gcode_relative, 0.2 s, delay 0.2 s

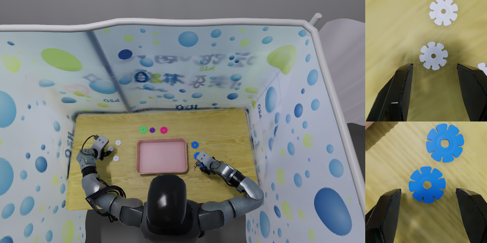R 232 -148 34, 25 33 -91, 79 -61 0, 50. L 285 363 35, 40 -26 -88, -55 -84 0, 40. Camera 44 -23 1134, 36 0 -93, 4 -100 2

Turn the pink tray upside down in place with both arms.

T2 G91 G1 X0.2 Y-0.7 Z0.1 A0.0 B0.0 C0.0 S39.5
